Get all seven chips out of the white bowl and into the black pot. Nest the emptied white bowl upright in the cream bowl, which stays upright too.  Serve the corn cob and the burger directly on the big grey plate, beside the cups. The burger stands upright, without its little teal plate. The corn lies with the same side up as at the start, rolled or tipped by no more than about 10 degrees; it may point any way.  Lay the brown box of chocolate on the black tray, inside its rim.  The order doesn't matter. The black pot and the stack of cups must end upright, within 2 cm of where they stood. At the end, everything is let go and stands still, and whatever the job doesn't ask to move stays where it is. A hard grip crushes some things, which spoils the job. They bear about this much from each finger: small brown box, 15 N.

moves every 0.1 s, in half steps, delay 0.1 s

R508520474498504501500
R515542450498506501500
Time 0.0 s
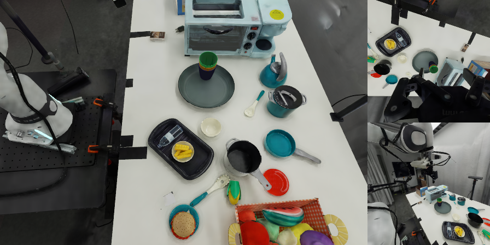C563 R465565363513596525469480593088e339514327

R527574411498512504500
R536600379496516505500
R542616360494520506500
R543622355491522505500
R542624358491524505500
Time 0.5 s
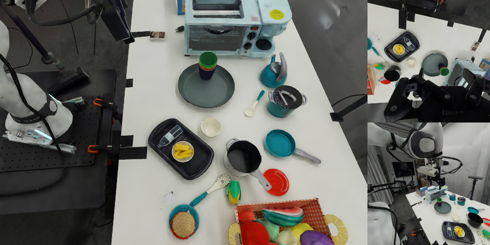C563 R471578346512597523479480596088e343512328

R541622359490524506500
R541622359491524508500
R542622358491524508500
R542622358489526509500
R543624355490526510500
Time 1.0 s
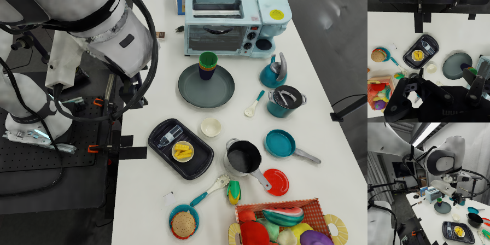C563 R478600321512598517497484599088e356507330

R543624355488528511500
R545622354488528511500
R549620349488526511500
R552618350488526511500
R553620352490526510500
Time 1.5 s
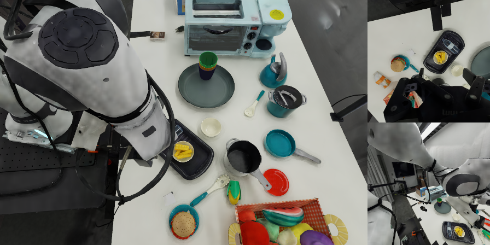C563 R485622296508599509517490598088e380504329

R555622352492526509500
R555624352492524509500
R554628351492524509500
R555630352493522508500
R555630355493520508500
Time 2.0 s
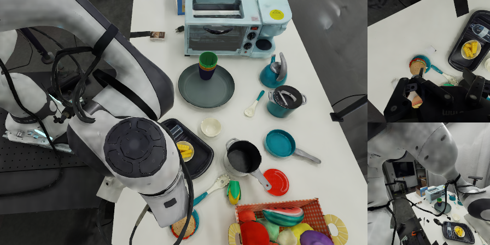C563 R492643271504600503534496594088e409511325

R550620374495516507500
R545610395496512505500
R537574432498506501500
R529542462
R520514483
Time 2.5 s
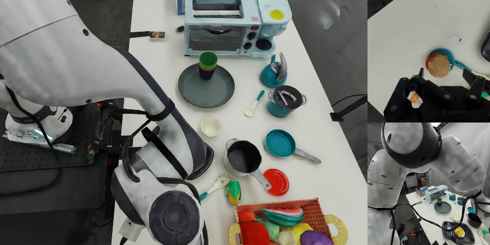C563 R497663252499600500544501590088e431525319

R517498493
R511492498
R503494498
hold
R497500502
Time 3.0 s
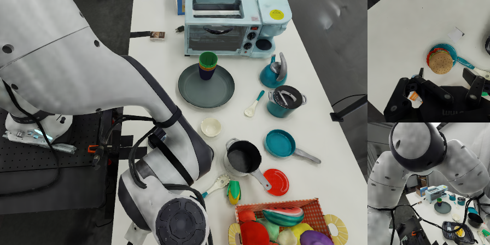C563 R500664250500600500544500590088e433527317

R496500505
R499498505
R499498505
R498498504
R498498504
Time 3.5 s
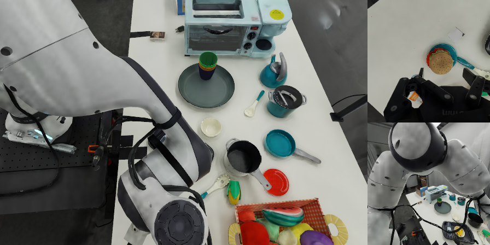C563 R500664250500600500543500590088e433527317

R497498502
R497498502
R497498502
R497498502
R497498502
R497498502
R497498502
R497498502
R497500502
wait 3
R501518502
R504538502
R504562502
R508582498
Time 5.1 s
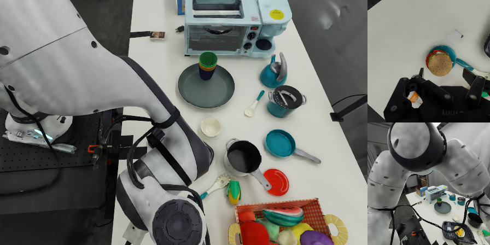C563 R499665251500600501544499590088e433528317

R508590491
R508590486
R511568482
R514546480
R520526479
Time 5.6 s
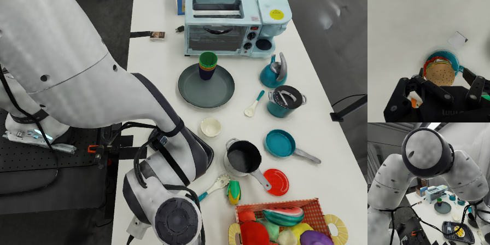C563 R497676253499600502544499590088e437532315

R523516480
R518514483
R510514490
R504512495498500501460
R500508500499500503460
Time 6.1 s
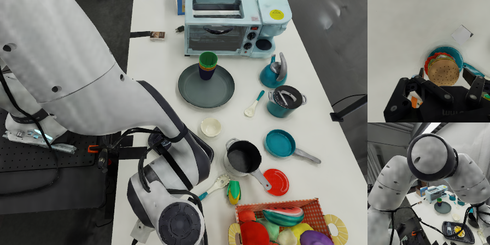C563 R500678251500600500543499590087e439535314

R499502503499500503460
R499496503498502501460
R496498505501502502460
R496498505501502502460
R496498505501502502460
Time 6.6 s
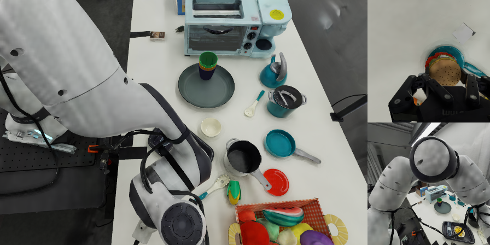C563 R500679250500600500543500590067e440536314

R496498505
R496498505
R495498503
R495498503
R495478503
R495460503
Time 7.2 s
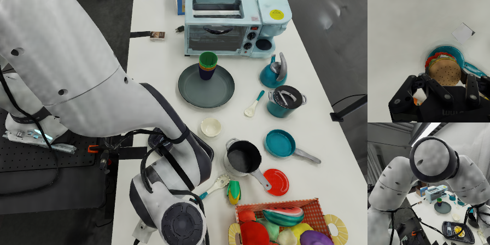C563 R500679251500600500544500590067e440536314

R497432502
R497408502
R497404502
R493412504
R490438506
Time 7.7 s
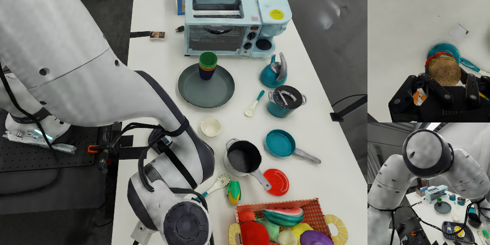C563 R501670250500600500544500590067e437532316

R486462508
R484480509
R485488506
R487488505
R490486503
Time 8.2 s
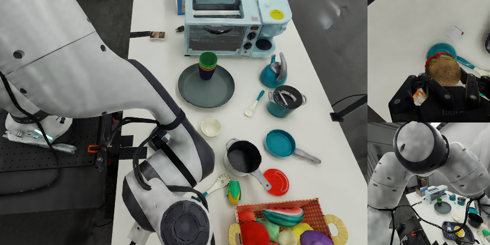C563 R501665251499600501544500590067e434529317

R497486502
R498490501
R500494500
hold
hold
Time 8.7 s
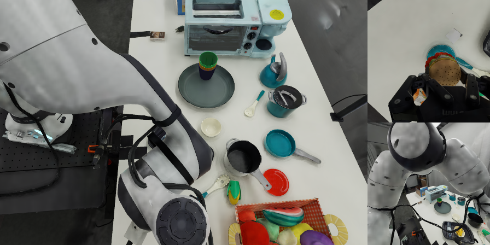C563 R500663251500600501544500590067e433527317

R501504497
R502504499
R503504498
R503504498
R503504498
R503504498
R503504498
R503504498
R503504498
R502504496
R502504496
R502504496
R502504496
R503502498
R505500497
R505500497
R505500497
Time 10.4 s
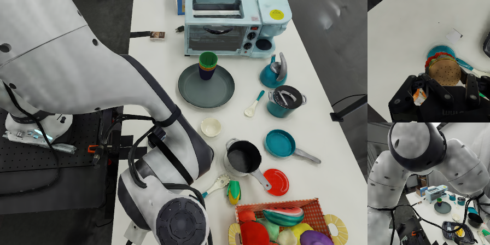C563 R499664251499600501544500590067e433527317

hold
hold
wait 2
R506494527499494498490
R512488553499488498490
R523480595499476498490
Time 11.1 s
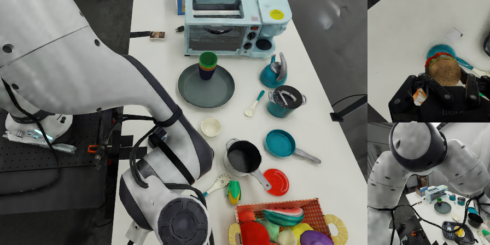C563 R501664252499600500543500590067e433527318

R527472630500468500490
R528466660500458500490
R525460675501454497490
R521460680501448497490
R515462678501444497490
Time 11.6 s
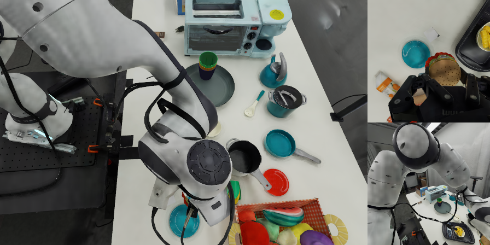C563 R510662275498600499522501598067e433525326

R513468675501440497490
R514474672501438497490
R515480669502434499490
R516484667502432499490
R516488664502432499490
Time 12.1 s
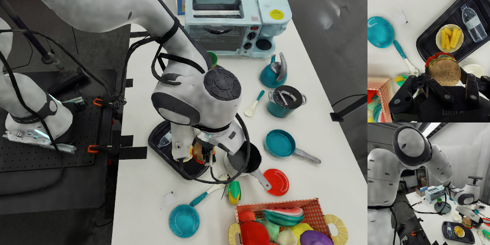C563 R518659309499600499486501599067e429521335

R520492662502432499490
R525496659502432499490
R533500657501432497490
R536510655500434500490
R541522654500436500490
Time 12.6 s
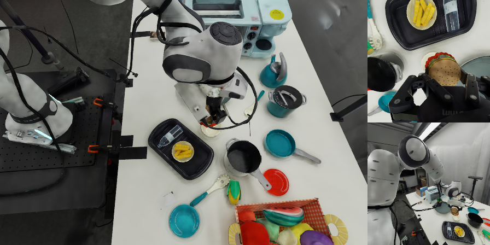C563 R523659342500600500448500585067e430522342

R542536652498440501490
R543546651499444503490
R542556635498450504490
R540562620498456504490
R529568578498466504490
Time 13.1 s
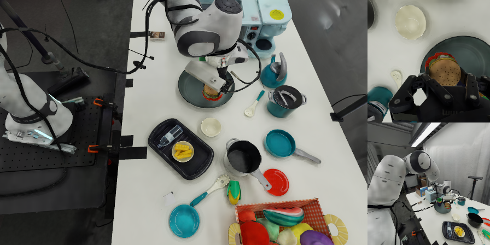C563 R530664372502600500423501563067e436528351

R521572544498476504490
R513560511498484504490
R510544497499490503490
R509530495500492500490
R508520493500494500490
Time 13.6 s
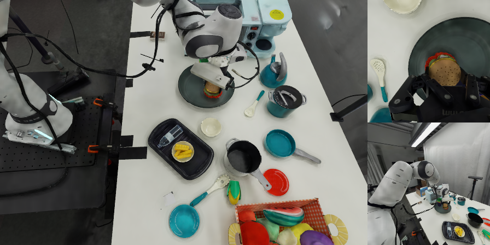C563 R532676380500600500417500555067e443538355

R506514494500494500490
R504512495500494500490
R504508495500494500490
R501506495500494500490
R501504495500494500490
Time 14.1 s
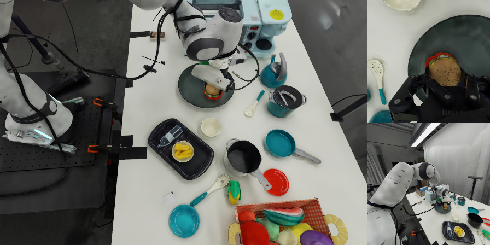C563 R533678380499600499417500555067e444539355

R501502495500494500490
R501502495500494500517
R501502495500494500517
R501502495500494500517
R500502496500496500510
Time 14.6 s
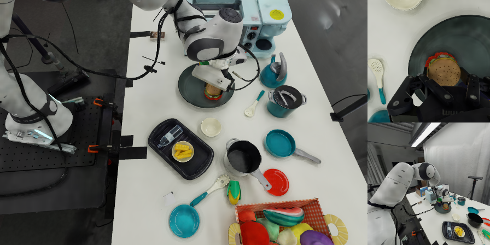C563 R533678380499600499416500554078e444540355

hold
hold
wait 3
R501466502
R500432500
R502398467498498501500
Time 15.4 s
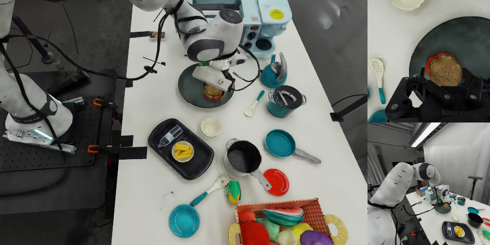C563 R534678380500600500415500553084e444539355

R498372429497494502500
R496376377494490506500
R493390340492486507500
R485416319491484508475
R481438317489482509475
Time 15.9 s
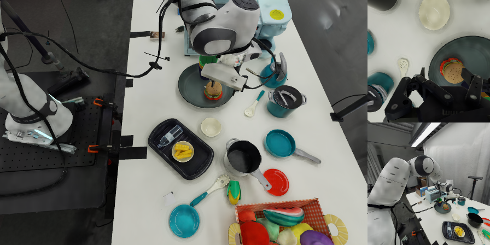C563 R540660364501600497412503548082e440532349

R480454322490480510478
R481462328490480510489
R488468331490478510500
R492470331489478509500
R499480332491478508500
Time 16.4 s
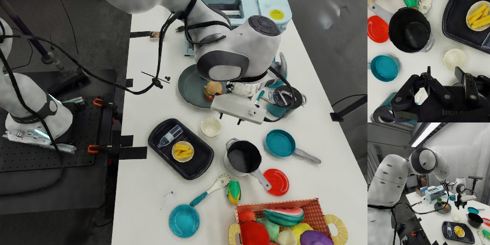C563 R541654328499600490407503536059e438529338

R504488331491478508500
R507508332491480508500
R511528332492480509500
R513558342492482509500
R516582352491482508500
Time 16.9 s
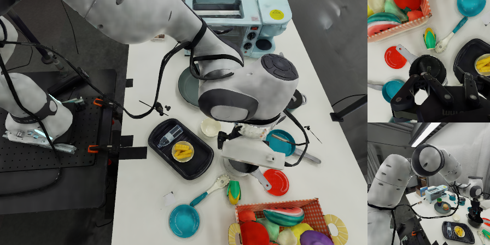C563 R541654295499599484403503524059e440532328

R515598387492486507500
R517606421493488504500
R518576459497492502500
R517544486498494501500
R517512497
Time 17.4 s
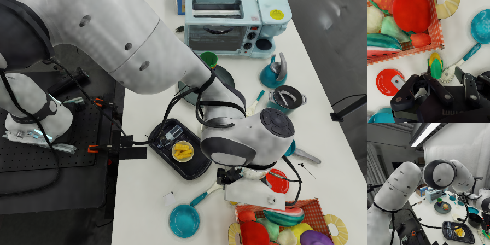C563 R541671276496598480401499516059e447544321

R514492501
R510488501
R504490502
R500494504
R496498505
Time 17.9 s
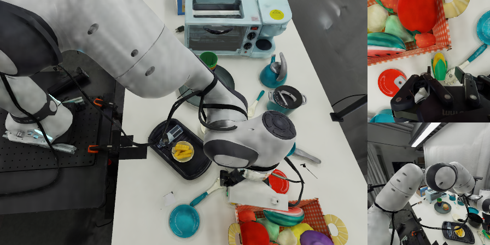C563 R544671275497598479401500515059e449546321

R494498506
R493498504
R495498503
R495498503
R497498502
hold
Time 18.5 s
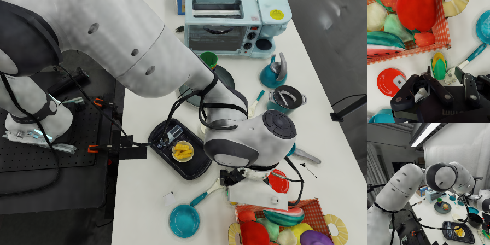C563 R543671276497598480401500515059e449546321

hold
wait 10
R501518495499496498500
R503534489499490498500
R505556485499490498500
R508576482501490497500
